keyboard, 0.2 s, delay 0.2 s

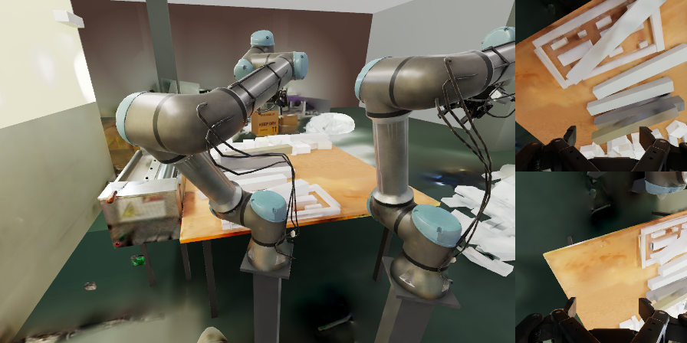R 725 175 906, -27 85 46, -96 -30 -1, 88. L 55 166 1034, 13 86 50, -98 3 20, 88. Camera 597, 0 39 92, 100 1 0

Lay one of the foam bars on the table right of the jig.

R> d23 r2 s8 i4 j3
